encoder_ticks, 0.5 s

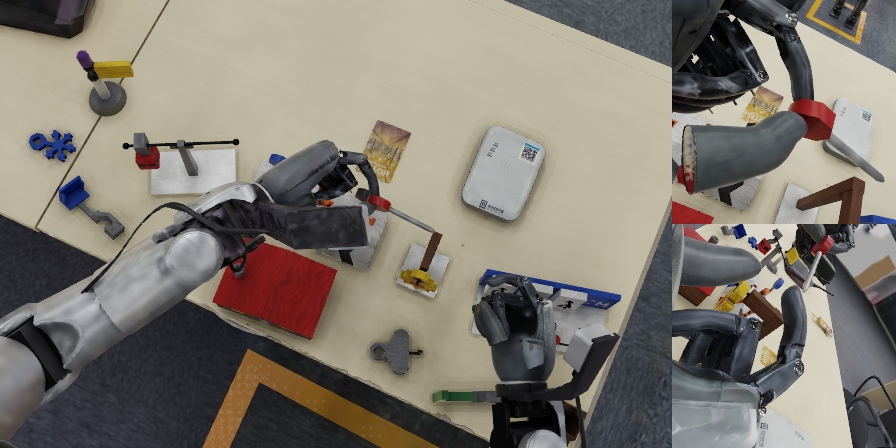R joints -14 -5 33 -76 -34 5 -12, 405 -61 211, -15 88 44, 98 9 16, 18, tips -42 151 33, -11 168 84, -19 121 31, -40 123 35, -59 115 34. L joints -21 16 -32 -98 -2 -3 25, 441 105 231, 13 -82 -56, -99 -10 -8, 8, tips 45 -121 79, 40 -140 115, 16 -111 61, -1 -116 67, -23 -112 66. Camera 140 -5 1228, 25 13 -96, 47 -88 0
1884,1996,2426,1179,1659,2108,1910,18,-42,151,33,-11,168,84,-19,121,31,-40,123,35,-59,115,34,1813,2228,1689,938,2030,2016,2327,8,45,-121,79,40,-140,115,16,-111,61,-1,-116,67,-23,-112,66

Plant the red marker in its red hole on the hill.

1884,1996,2426,1179,1659,2108,1910,21,-42,151,33,-11,168,84,-19,121,31,-40,123,35,-59,115,34,1699,2284,1658,930,1993,1895,2484,0,45,-121,80,40,-140,115,16,-111,61,-1,-116,67,-23,-112,66
